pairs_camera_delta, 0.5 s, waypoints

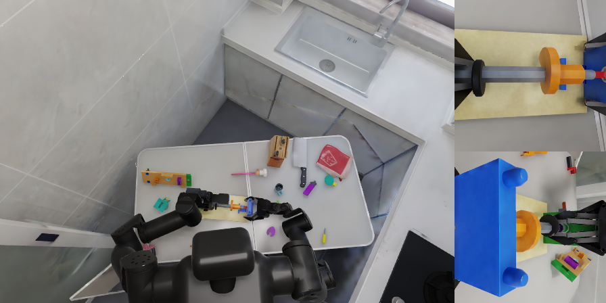R 92 292 1323, -88 10 47, 8 -93 36, 76. L -78 264 1293, 24 37 90, -9 93 -36, 18. Camera 1373, 0 -35 -93

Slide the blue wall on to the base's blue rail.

R: position x=-12 y=-1 z=+1 rotation rx=+0.1 ry=+0.0 rz=+0.2 grip=-12 | L: position x=-3 y=+0 z=+1 rotation rx=+0.0 ry=-0.6 rz=-0.2 grip=-15
